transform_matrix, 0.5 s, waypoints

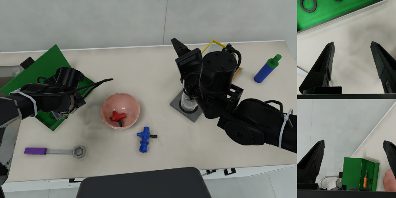R 427 -114 334, 95 19 -25, -17 -36 -92, 76. L 420 242 104, 38 18 -91, 51 -86 4, 51. Camera 98 -2 722, 47 -4 -88, -9 -100 0
right matrix: 0.264 -0.171 0.949 0.427 -0.915 -0.356 0.191 -0.114 0.305 -0.919 -0.250 0.334; gripper: 0.076
left matrix: 0.774 0.507 0.379 0.420 0.474 -0.861 0.183 0.242 0.418 0.038 -0.907 0.104; gripper: 0.051

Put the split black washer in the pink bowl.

right matrix: 0.273 -0.178 0.946 0.427 -0.913 -0.358 0.196 -0.114 0.304 -0.917 -0.260 0.334; gripper: 0.077
left matrix: 0.631 0.738 0.238 0.483 0.696 -0.674 0.248 0.297 0.343 0.009 -0.939 0.057; gripper: 0.050
